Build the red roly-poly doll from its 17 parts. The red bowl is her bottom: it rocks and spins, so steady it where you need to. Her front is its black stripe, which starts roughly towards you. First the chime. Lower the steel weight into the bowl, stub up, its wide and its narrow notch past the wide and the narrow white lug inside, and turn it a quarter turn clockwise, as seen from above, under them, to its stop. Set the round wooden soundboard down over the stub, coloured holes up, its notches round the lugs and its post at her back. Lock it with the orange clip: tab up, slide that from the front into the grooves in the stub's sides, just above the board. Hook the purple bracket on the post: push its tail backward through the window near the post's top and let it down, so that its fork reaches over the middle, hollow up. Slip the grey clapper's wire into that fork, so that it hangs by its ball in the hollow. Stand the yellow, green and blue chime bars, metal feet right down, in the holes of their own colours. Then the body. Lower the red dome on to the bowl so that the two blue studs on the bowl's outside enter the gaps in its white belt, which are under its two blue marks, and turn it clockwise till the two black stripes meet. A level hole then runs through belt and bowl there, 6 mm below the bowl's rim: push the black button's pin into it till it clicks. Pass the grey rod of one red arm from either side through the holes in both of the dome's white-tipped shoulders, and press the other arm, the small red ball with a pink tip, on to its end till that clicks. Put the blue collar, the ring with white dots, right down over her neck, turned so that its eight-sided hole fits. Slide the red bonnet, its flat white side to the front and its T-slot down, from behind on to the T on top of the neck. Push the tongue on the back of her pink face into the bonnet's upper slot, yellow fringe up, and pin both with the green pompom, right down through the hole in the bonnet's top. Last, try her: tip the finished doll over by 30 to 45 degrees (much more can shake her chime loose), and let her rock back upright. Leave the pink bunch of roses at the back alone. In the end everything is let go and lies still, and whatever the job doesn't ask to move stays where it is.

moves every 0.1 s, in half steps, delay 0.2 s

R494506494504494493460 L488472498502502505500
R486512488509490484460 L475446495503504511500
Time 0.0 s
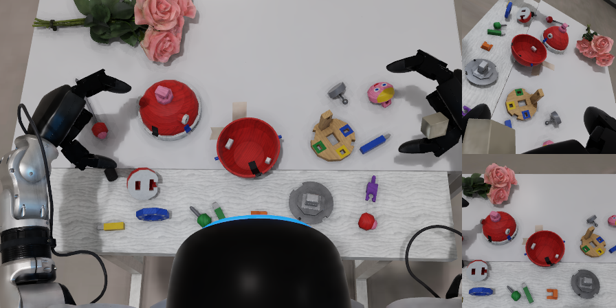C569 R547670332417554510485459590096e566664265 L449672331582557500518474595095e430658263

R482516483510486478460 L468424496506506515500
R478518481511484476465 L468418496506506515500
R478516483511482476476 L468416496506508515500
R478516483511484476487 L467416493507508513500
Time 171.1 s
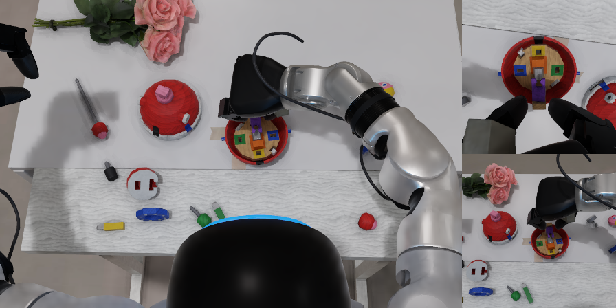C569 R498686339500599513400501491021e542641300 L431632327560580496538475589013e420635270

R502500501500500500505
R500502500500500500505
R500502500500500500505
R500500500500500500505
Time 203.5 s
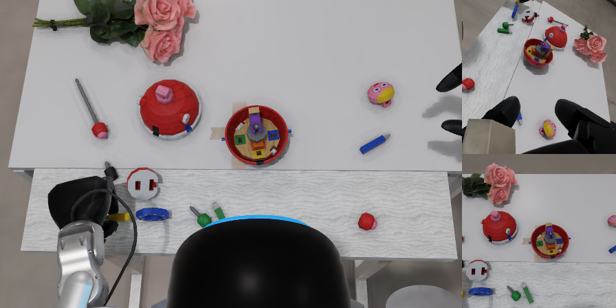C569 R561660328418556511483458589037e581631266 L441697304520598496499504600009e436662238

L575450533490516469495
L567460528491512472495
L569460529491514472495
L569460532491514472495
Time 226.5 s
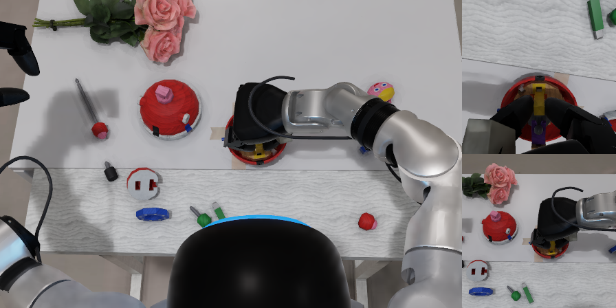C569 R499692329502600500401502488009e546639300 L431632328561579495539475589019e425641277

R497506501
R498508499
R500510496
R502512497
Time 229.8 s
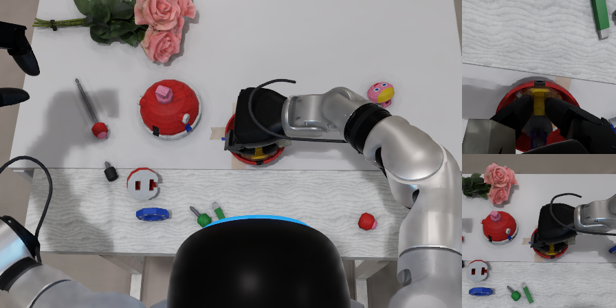C569 R499697329501600499401500489009e543642300 L431632328561579495539475589019e425641277

R500500500
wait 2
R500500500500500500516
R500500500500500500516
R500494500500500500512
R500486500500500500508
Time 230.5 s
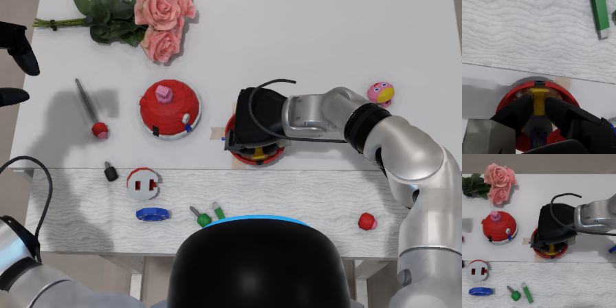C569 R499697329501600499401501489010e543642300 L431632328561579495539475589019e425641277

R498476499500500500507
R495466502501500503506
R494460503500500504505
R494458503500500504505
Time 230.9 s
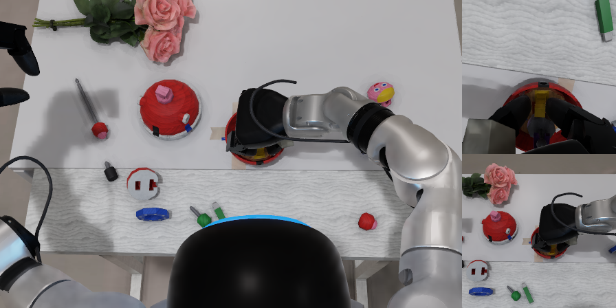C569 R500695329503600499401503489014e544641300 L431632328561579495539475589019e425641277

R492470502500500504505
R492480502500500504505
R492488502500500504505
R494488503500500504505
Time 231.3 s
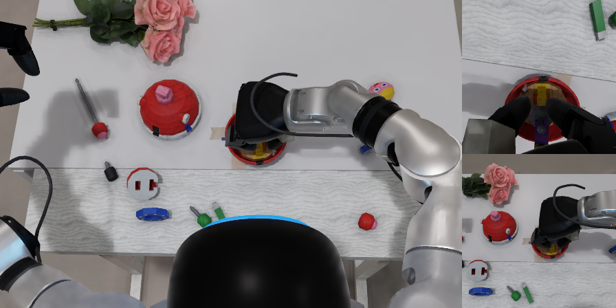C569 R500691329503600499401503489015e546639300 L431632328561579495539475589019e425641277

R494488503503500504505
R494490503503500504505
R495492504501502503505
R496496503499502502505
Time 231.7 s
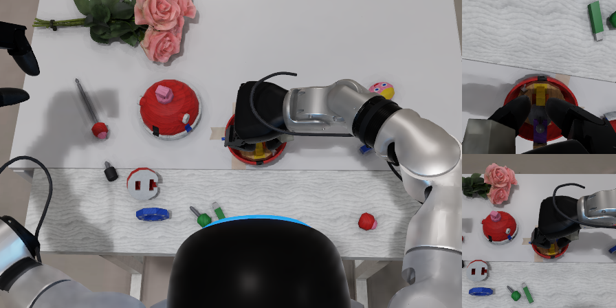C569 R499691329502600499401502488015e546639300 L431632328561579495539475589019e425641277

R497496501499500502505
R500498500500500500505
R500500500500500500505
R500500500500500500505
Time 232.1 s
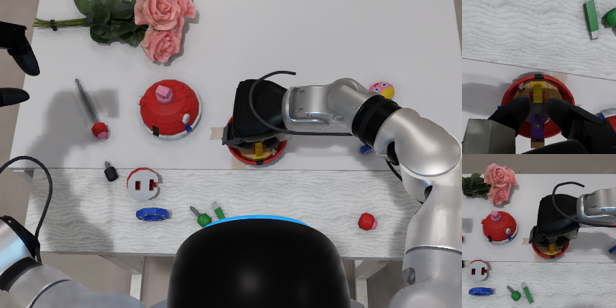C569 R498690329501600499401501489015e546638300 L431632328561579495539475589019e425641277

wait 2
R502496501497508505500 L519522490503504506508
R503492499493516512500 L539542480505508512507
R503488499491520516500 L553552475510512515507
R505488496490520517500 L554546473514514519506
R506486497490522517500 L554548473515516522505
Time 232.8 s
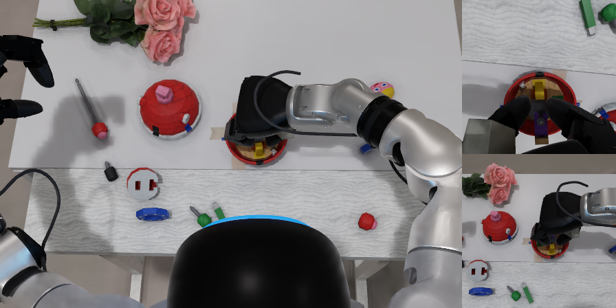C569 R499689329497600497400497495015e548639300 L435638325558581493543477587021e426646274

R511486497490522517500 L553548475515516522505
R514484496489520519500 L553550475515518522500
R521482496489520519500 L556554474512518523500
R523482497491520520500 L553554475512518523500
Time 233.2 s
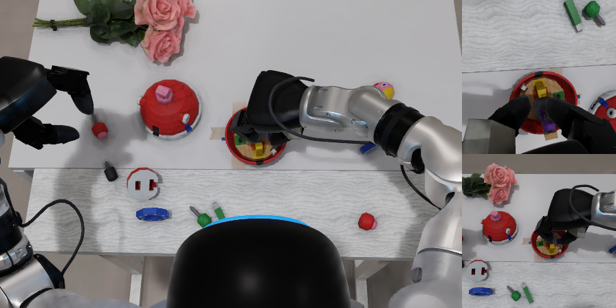C569 R501686329487599493401487508015e553639298 L444647320548587494553476581022e428655268

R527478497492520518500 L555554476512518523500
R530478496492520518500 L553556475512518523500
R535476494491520520500 L556558474511518525500
R538476494491520520500 L556560474512518523500
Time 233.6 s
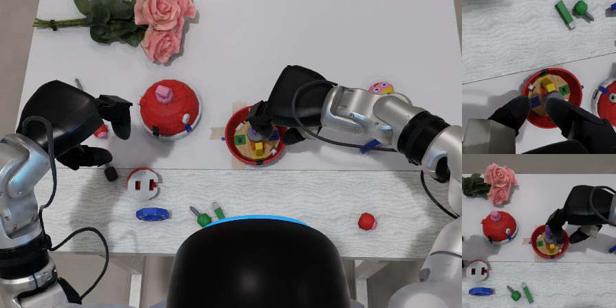C569 R507683329476597491405479522015e560639294 L453657316537593496564478574022e432661262

R541474496491520520500 L556560474512518523500
R544474495489520519500 L555562471511518522500
R547474494489520519500 L554562473511518522500
R549474495491520520500 L557564472510518519500
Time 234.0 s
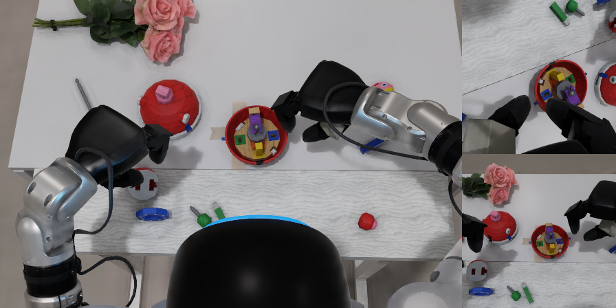C569 R515679329465593490411471536015e567638289 L462667311524597499573483566023e438666256

R549476495491520520500 L556564474510516519500
R549476495491520520500 L557564472510516519500
R551474494491520520500 L554564473509518521500
R552474497491520520500 L554564473510518519500
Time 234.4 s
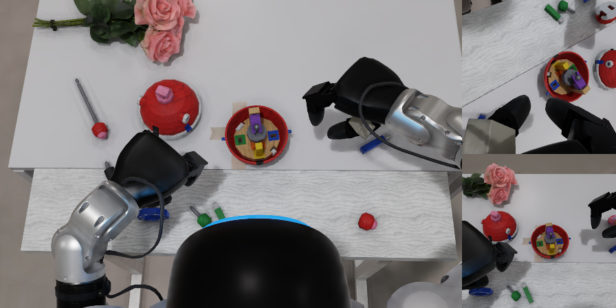C569 R524675329455589490420465549015e572636284 L470678307512599503580488559023e444669250

R552476497491520520500 L553568475510518519500
R554478498491522520500 L553572475508518518500
R554480498490522517500 L550574475508518518500
R561476497488526521500 L538548482505514512500
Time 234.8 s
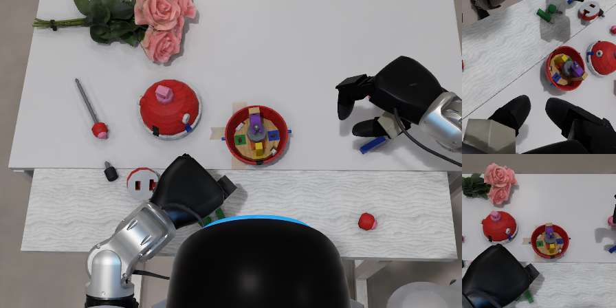C569 R532671328444582492431459560015e576634279 L478690303501600508586495551023e450671244

R568474497487528523500 L523522488503508504500
R573472497487532527500 L517502494
R569474500487532527500 L515500494e488496500
R547482499492522518500 L513500493e484496500
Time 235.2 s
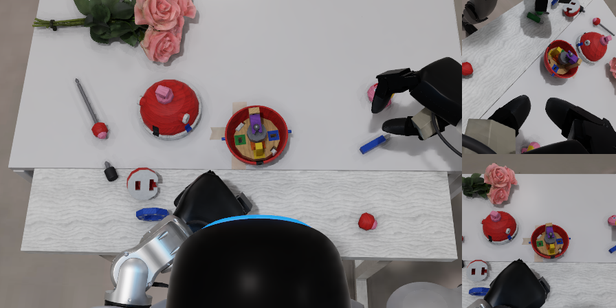C569 R543667328434575496446456572015e578632274 L481697301493599511589501546023e452671242

R541484500493520517500 L516498493498502495500
R540488497491520516500 L515498494498500495500
R545490498491522516500 L506500497
R531494497492516510500
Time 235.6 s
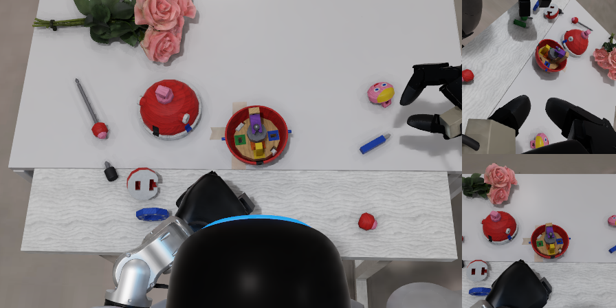C569 R550663328425566502462455581015e579631271 L483697301494599511589500545023e451671242

R527496497493514508500
R527498497494512506500 Le484496505
R526500494493512508500 Le481496505
R525500496494512506500
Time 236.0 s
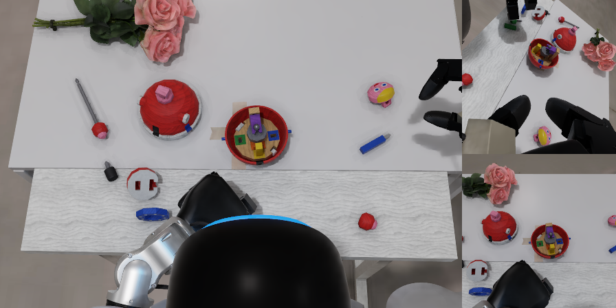C569 R555661329421561507472455585015e580631269 L483698301495599511589500546023e451671242

R525500496493512505500
R524502495493512505500
R524504495493510505500
R517504494494508503500
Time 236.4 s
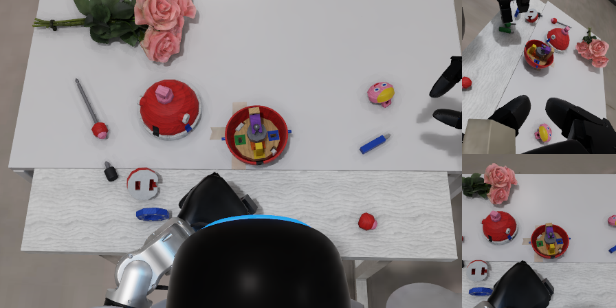C569 R558659329419557510479455587015e580630268 L483697300495599511589500545023e449670242

R512506495495504502500
R510508494
R507508495
R509508496
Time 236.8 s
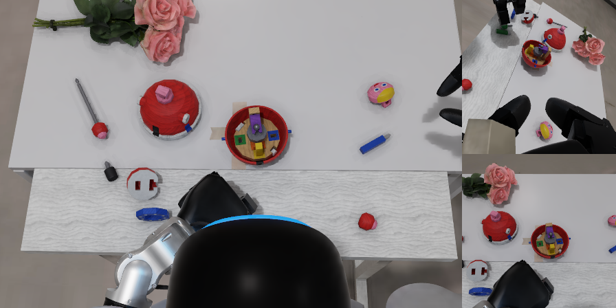C569 R560659329418556511483457588015e580630267 L483697301495599511589499546023e449670242

R507508495
R506506497
R504504497
hold
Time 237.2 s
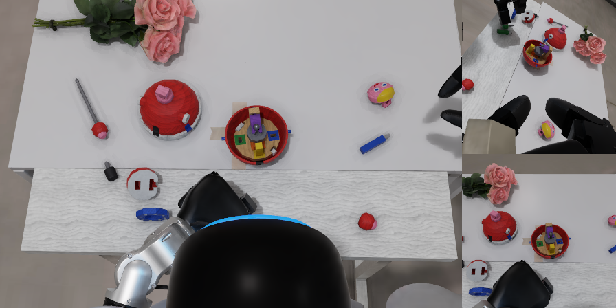C569 R560659328418556511483458589015e580630267 L483697301495599511589499546023e449670242

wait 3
L506514497500504500500
L512526495500508500500
L512532495501508503500
L505522498501506503500
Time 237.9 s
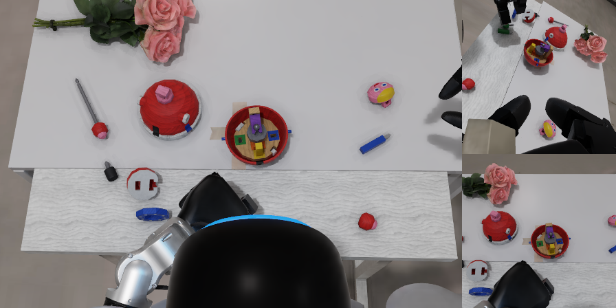C569 R561660328418556511483458589015e581630267 L484698300496599511590499544023e449670243

L502518501e483496509
L502516501e480496512
L503520499501502503500
L504516500
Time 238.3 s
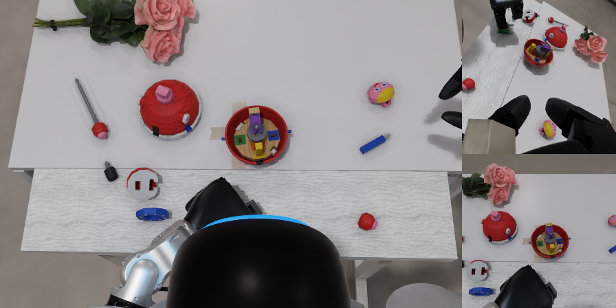C569 R561660328418556511483458589015e581630267 L485702300495599512591500541023e448670243

L502516501
L498516503
L498516503e482494515
L498510503e481494514
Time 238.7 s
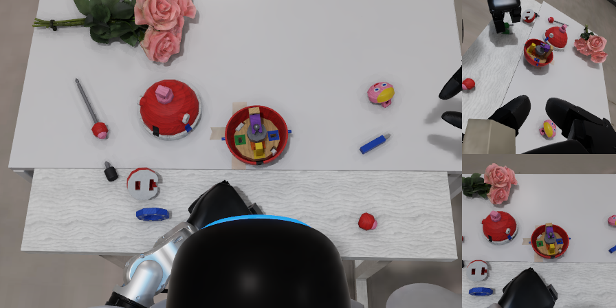C569 R561660328418556511483458589015e581630267 L486705300495599511592500540023e446670245

L500504500
L504500500
hold
hold
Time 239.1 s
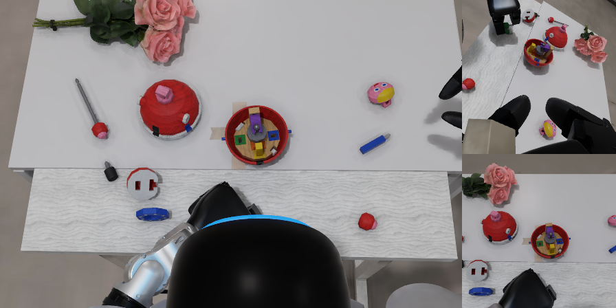C569 R561660328418556511483458589015e581630267 L485707300494599512592501540023e444669246

hold
L501500503501502498488
L501500503501502498488
L500502500500500500480
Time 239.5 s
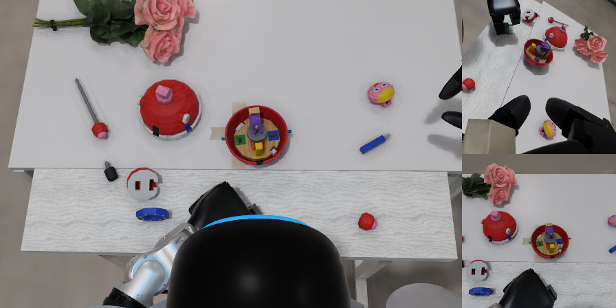C569 R561660328418556511483458589015e581630267 L485707300494599512592501540023e444669246

L498504499500500500484
L498504499499500502492e485494510
L498504499499500502495e482494511
L499502497499500502495
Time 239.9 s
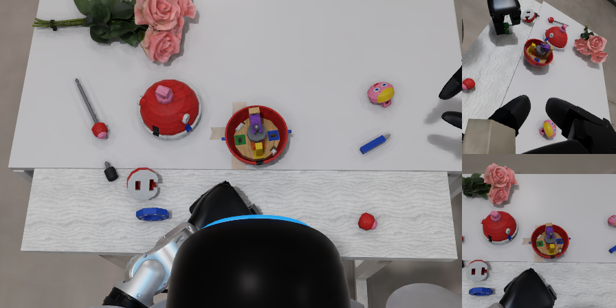C569 R561660328418556511483458589015e581630267 L486707300495599512592500539009e444669247

L500502496498500499495
L499502497
hold
hold
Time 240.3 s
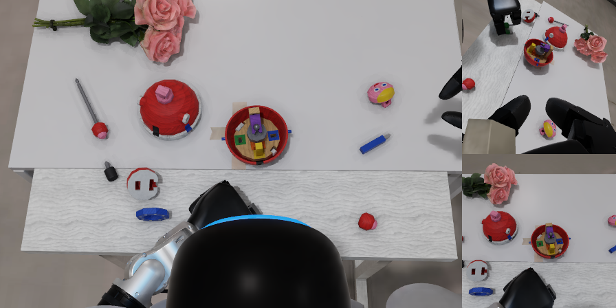C569 R561660328418556511483458589015e581630267 L485707301495599513592500540009e442668248

hold
hold
L491484500
L481466501
L472442505497494489495
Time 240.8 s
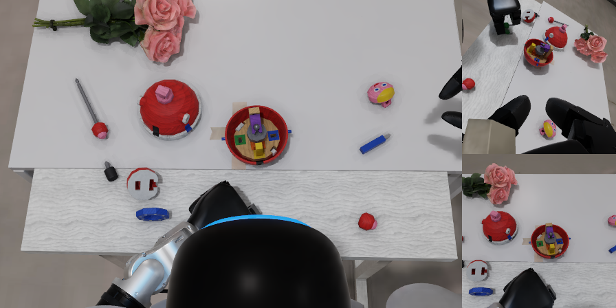C569 R561660328418556511483458589015e581630267 L485707300495599512592500539009e441668248

L473426512496488475495
L475426516490484465495
L478430520489482462495
L480436523488482459495
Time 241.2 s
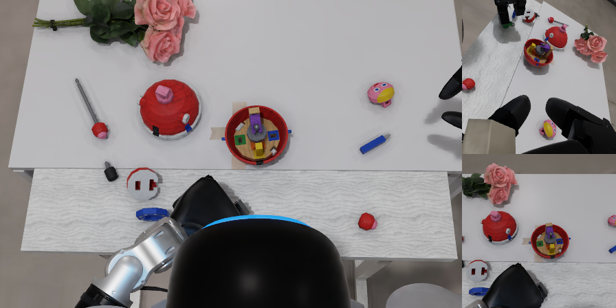C569 R561660328418556511483458589015e581630267 L480699300500600507591497542009e437665247

L481438526488480459495
L483442530487480461495
L486446533486478463495
L487450536486478463495
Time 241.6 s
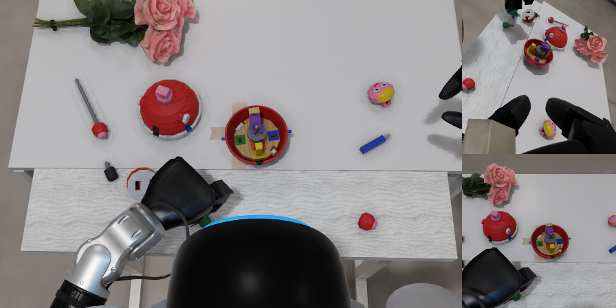C569 R561660328418556511483458589015e581630267 L478690303522597500583481552009e434663247

L486454538485476462495
L487456539484476463495
L489458540484474463495
L490462543486474464495
